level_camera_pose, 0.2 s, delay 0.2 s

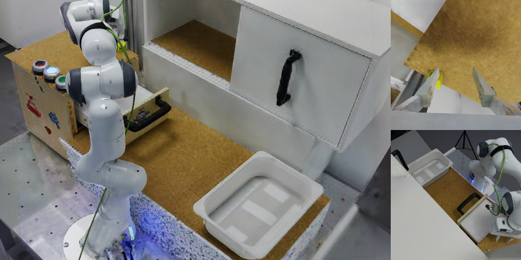R -343 988 1658, 4 96 28, -100 3 1, 60. Camera 1284, 3 66 75, 100 -5 0
R414747665504596528400503501060

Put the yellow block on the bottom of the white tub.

R422747672507595531402502517060
